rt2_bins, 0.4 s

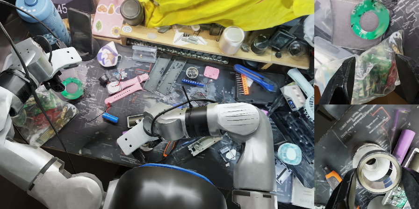R 161 80 60, -19 19 -96, 66 75 2, 49. L 246 355 120, -1 9 -100, -67 -74 -6, 44. Camera 86 26 737, 26 6 -96, 23 -97 0

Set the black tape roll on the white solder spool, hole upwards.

0 128 128 128 127 128 127 239 128 128 128 128 128 128 118
